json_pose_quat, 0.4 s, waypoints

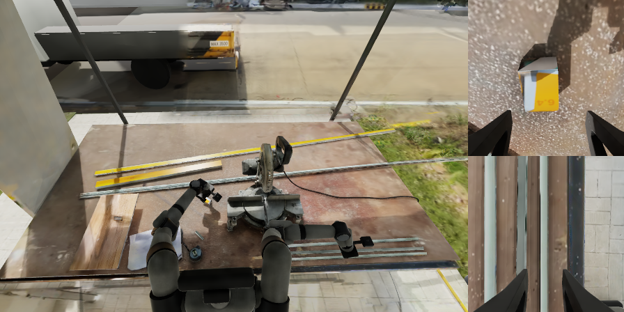R 194 -619 111, -1 -48 -88, -100 2 0, 26. L 573 113 68, 5 8 -100, -83 56 0, 57. Camera -119 -39 1187, 68 -3 -73, -6 -100 -1
{"right": {"position": [0.194, -0.619, 0.111], "rotation": [0.178, 0.678, -0.692, 0.170], "gripper": 0.026}, "left": {"position": [0.573, 0.113, 0.068], "rotation": [0.042, -0.467, 0.883, 0.024], "gripper": 0.057}}

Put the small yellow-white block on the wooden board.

{"left": {"position": [0.577, 0.111, 0.020], "rotation": [0.041, -0.468, 0.882, 0.024], "gripper": 0.058}}
